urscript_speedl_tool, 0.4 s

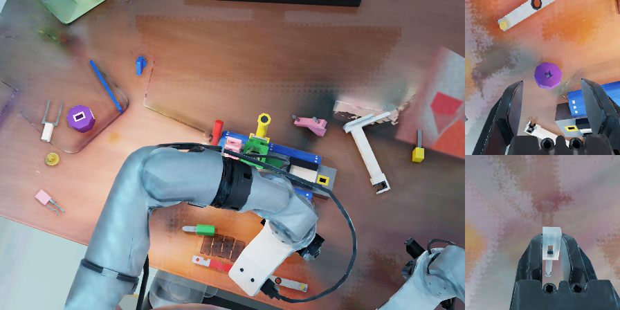R 280 917 21, -2 100 -1, -70 -1 72, 17. L 96 897 73, 15 98 -9, -75 18 64, 55. Camera 961, 0 97 23, 100 0 0

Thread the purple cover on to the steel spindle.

speedl(in_tool([0.000, 0.000, 0.000, 0.00, 0.00, 0.00]), a=5) # right
rq_move(255) # right
speedl(in_tool([-0.012, -0.027, 0.018, -0.24, -0.06, 0.34]), a=5) # left
rq_move(89) # left
